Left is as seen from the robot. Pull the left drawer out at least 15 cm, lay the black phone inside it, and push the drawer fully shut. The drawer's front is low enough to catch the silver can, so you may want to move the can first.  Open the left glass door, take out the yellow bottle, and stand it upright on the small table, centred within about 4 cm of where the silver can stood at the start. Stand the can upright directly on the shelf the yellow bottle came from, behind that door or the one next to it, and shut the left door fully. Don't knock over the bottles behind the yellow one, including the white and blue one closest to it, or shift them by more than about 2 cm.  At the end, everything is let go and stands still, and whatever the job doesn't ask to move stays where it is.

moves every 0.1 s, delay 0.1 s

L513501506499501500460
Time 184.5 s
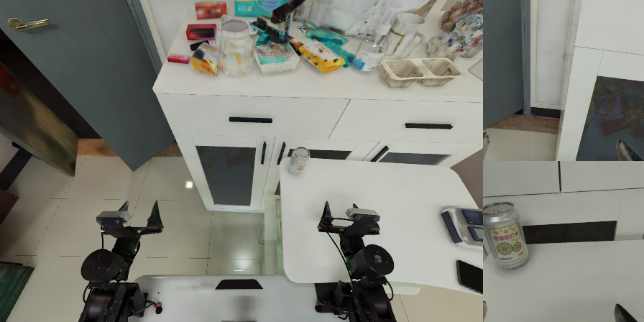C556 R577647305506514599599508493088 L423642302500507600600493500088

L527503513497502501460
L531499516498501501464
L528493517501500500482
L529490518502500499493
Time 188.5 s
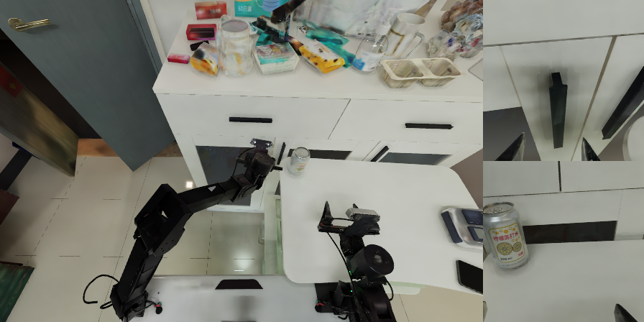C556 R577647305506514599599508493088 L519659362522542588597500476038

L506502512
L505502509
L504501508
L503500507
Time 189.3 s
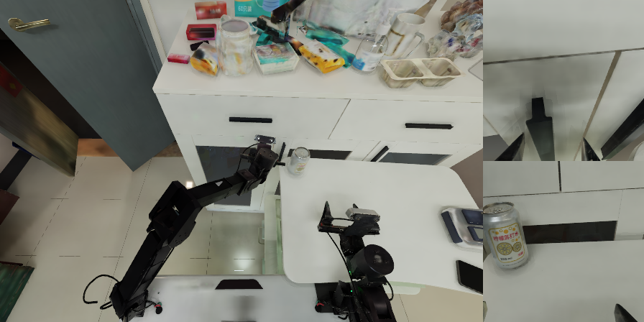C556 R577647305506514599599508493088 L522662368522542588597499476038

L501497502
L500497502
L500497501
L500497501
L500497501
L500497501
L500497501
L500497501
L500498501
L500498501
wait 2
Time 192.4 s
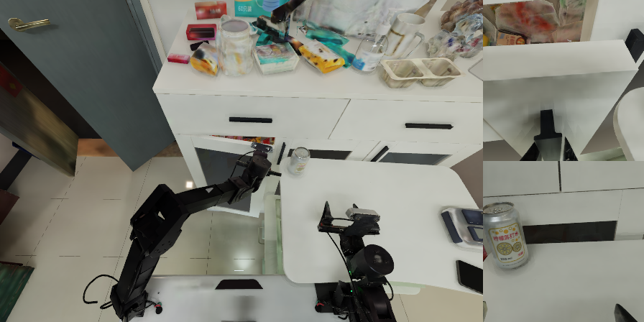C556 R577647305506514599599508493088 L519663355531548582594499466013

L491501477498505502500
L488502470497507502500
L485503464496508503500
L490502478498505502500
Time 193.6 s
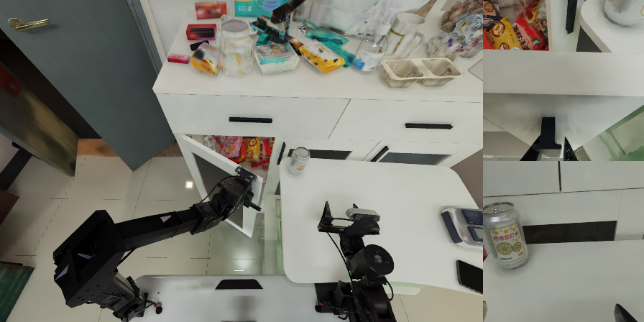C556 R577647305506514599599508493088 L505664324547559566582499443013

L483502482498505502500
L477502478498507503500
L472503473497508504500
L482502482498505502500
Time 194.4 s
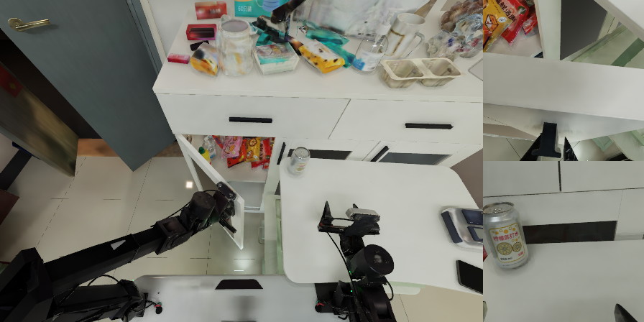C556 R577647305506514599599508493088 L489664308553566553571499430013

L480503487498506503500
L473503484498507503500
L466503480497508504500
L478503487498505503500
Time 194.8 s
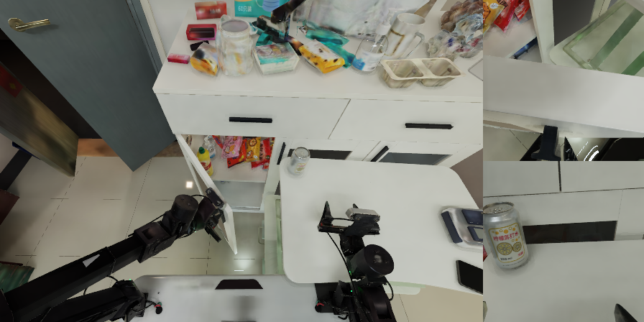C556 R577647305506514599599508493088 L481664302555569547565499424013

L478503489498505503500
L471503487498507503500
L464504484497508504500
L477503490498505503500
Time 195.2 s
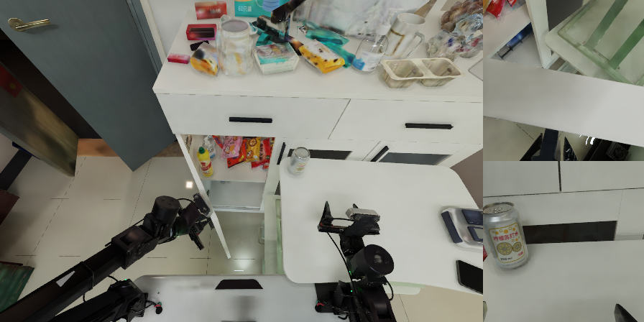C556 R577647305506514599599508493088 L471664296557572540559499419013

L477503491498505503500
L470503490498507504500
L462504488497508505500
L475503492498506504500
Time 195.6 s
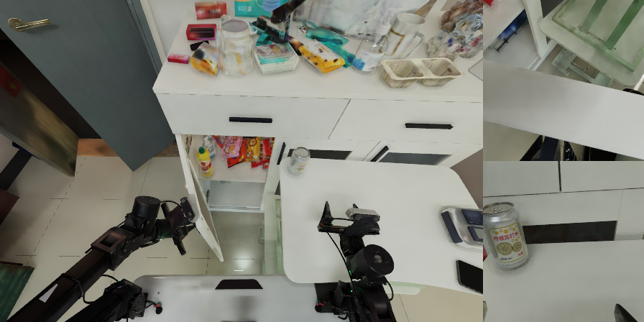C556 R577647305506514599599508493088 L459664292558575533550499414013

L475503494498506504500
L468503494498507504500
L461503493497508505500
L474503495498506504500
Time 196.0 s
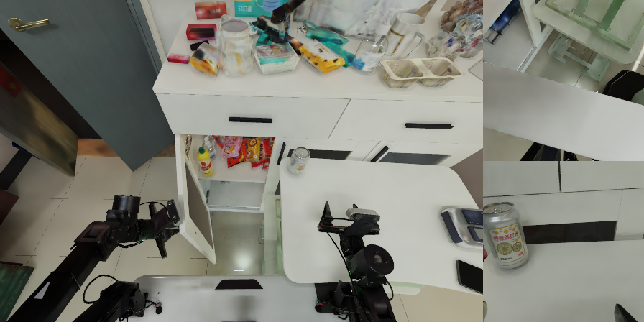C556 R577647305506514599599508493088 L448664289557578526543499410013

L475503497499506504500
L469502498499507504500
L461503498498509505500
L461503500499509506500
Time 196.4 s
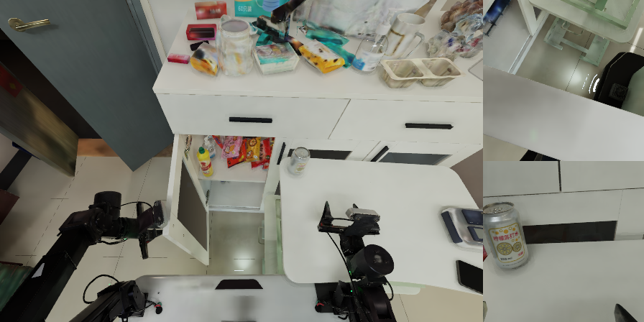C556 R577647305506514599599508493088 L437664288556580520535498406013

L465502502499508506500
L471502502499507505500
L483502501500504502500
L487502502500503501500
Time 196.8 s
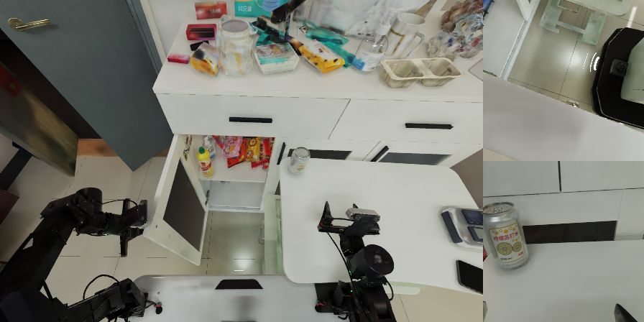C556 R577647305506514599599508493088 L425664288553584514526499403013

L487502502499503501500
L486502502499503501500
L488502502499502501500
L490502502
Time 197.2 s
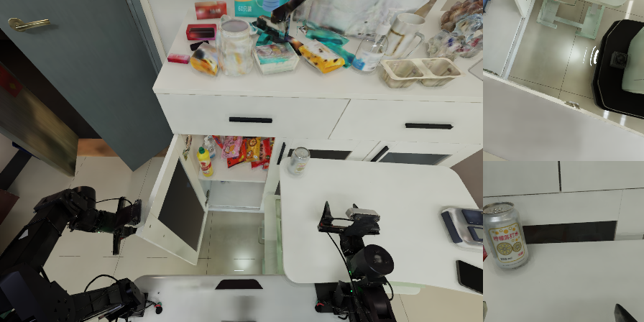C556 R577647305506514599599508493088 L420664289553584511521499402013

L491502502499500501500
L491502502499500501500
L491502502499500502500
L491502502499500501500
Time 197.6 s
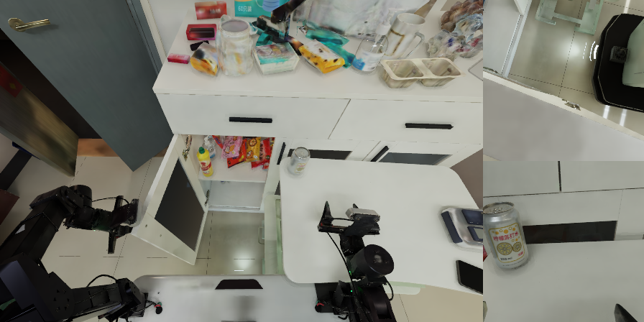C556 R577647305506514599599508493088 L417664289552585509519499402013

L494502502
L497502501
L499502501
hold
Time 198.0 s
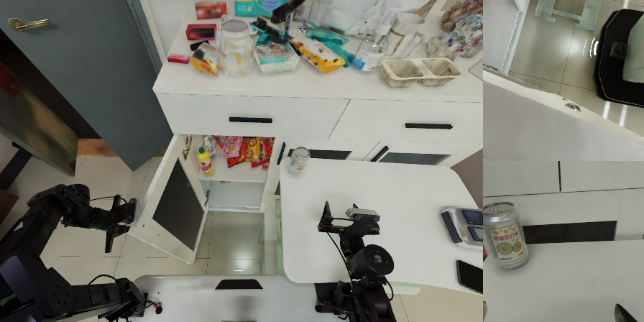C556 R577647305506514599599508493088 L415664290551586508518499402013

hold
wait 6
L491493503500499500540
L482486505500499500540
L486467506501495498540
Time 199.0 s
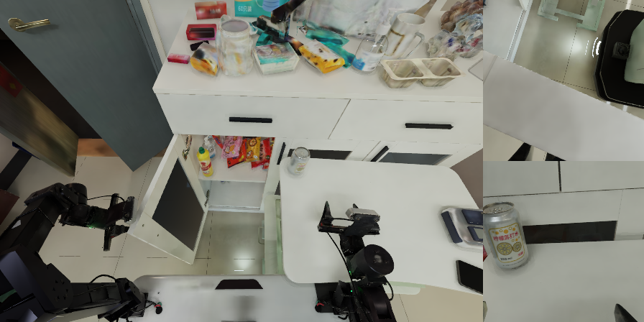C556 R577647305506514599599508493088 L412663292550586511521500402034

L496453505500491495540
L511444507499487491531
L522442509499484489515
L533458506499486490500
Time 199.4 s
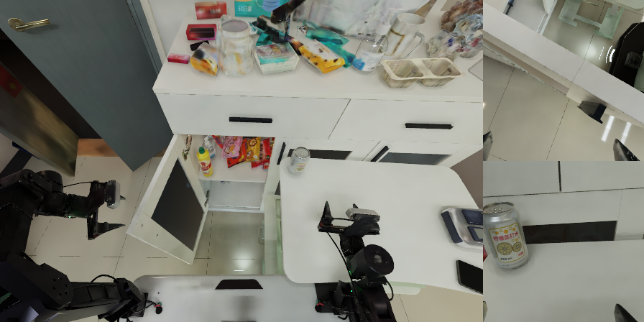C556 R577647305506514599599508493088 L408646297550584521534503406085

L540474502499489491500
L541483502499491492500
L527489501500494494500
L527492501500495495500
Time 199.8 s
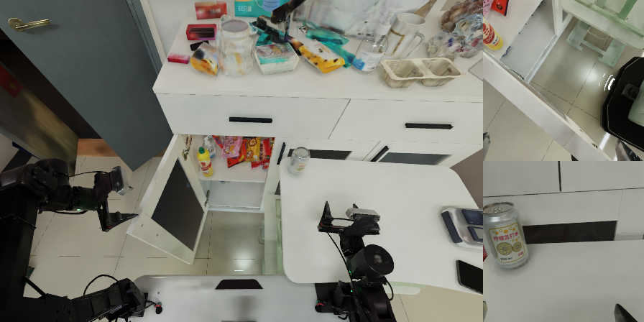C556 R577647305506514599599508493088 L421637300553580529546501411087

L535495500500496495500
L541493501500495495500
L528495500500496496500
L526496502500495496500
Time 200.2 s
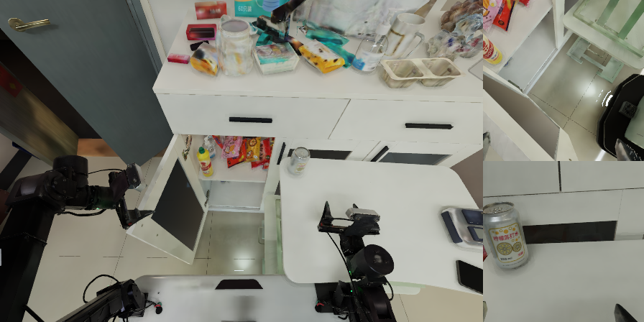C556 R577647305506514599599508493088 L433635302555577533551501414087

L532497502500496496500
L537496504501495497500
L524498503500496498500
L523498504500495498500
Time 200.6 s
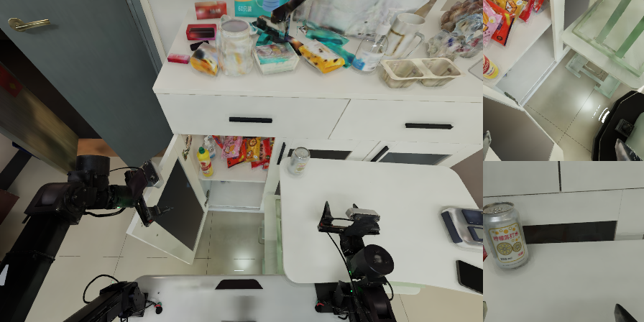C556 R577647305506514599599508493088 L445633304557574537554500416087

L529499505500496498500
L535497507501496498500
L523498506501496499500
L522499507501496499500
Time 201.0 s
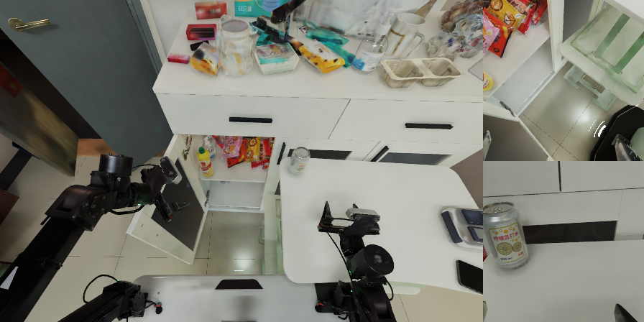C556 R577647305506514599599508493088 L457632307557572540558499418087

L528500509501497498500
L534499511502497498500
L522499508502497499500
L522498509502497499500
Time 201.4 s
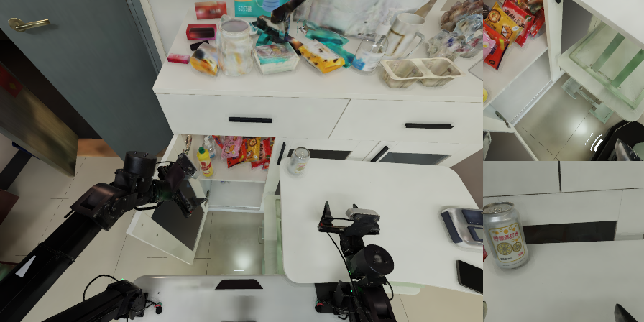C556 R577647305506514599599508493088 L467633310558570542560499420087

L528498512503498498500
L534497514503498498500
L522495511503498498500
L522495511503498498500
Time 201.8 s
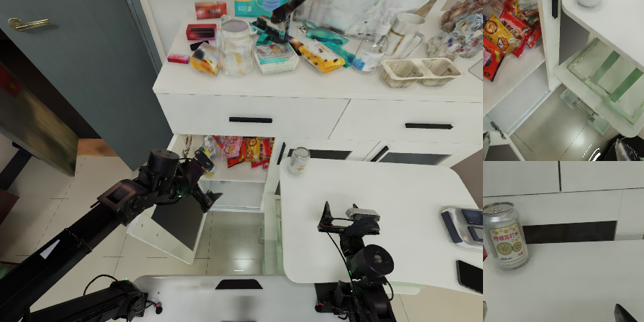C556 R577647305506514599599508493088 L479633314559567544561498421087

L528496513504498498500
L535497514504499498500
L522496510503499499500
L522495511503499499500
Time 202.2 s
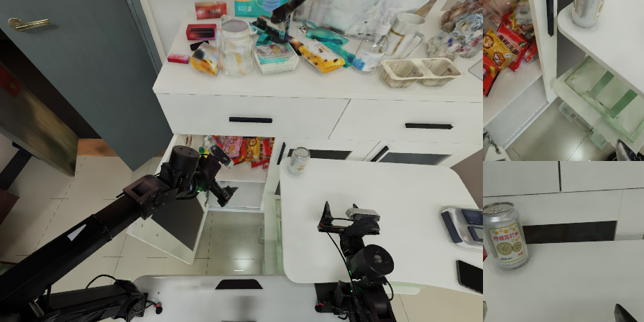C556 R577647305506514599599508493088 L489633319560565546562498422087

L528495513504498498500
L534496514504499497500
L522495510503499498500
L522494511503498499500
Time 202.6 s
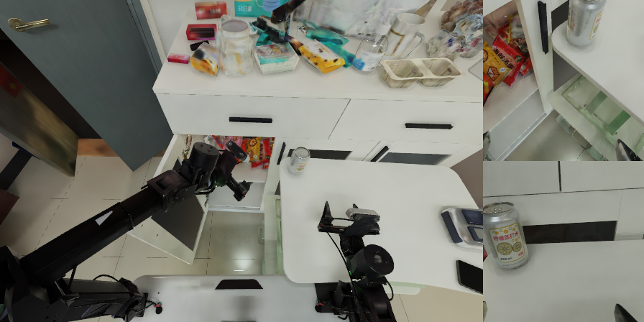C556 R577647305506514599599508493088 L500633324562562548563498422087

L529495513504498498500
L535496514504499498500
L522496509503499499500
L522495510503498498500
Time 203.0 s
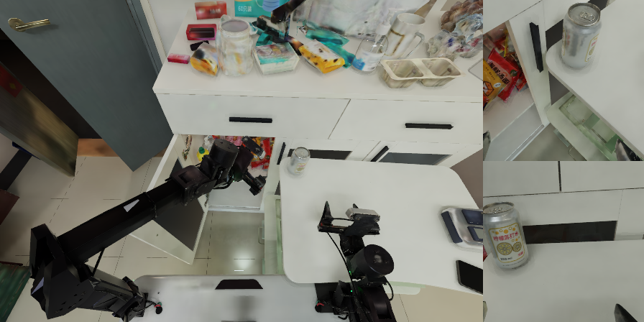C556 R577647305506514599599508493088 L511634329562559551564498423087

L528496512503498498500
L534498514504499498500
L521498508503499499500
L520499509503499499500
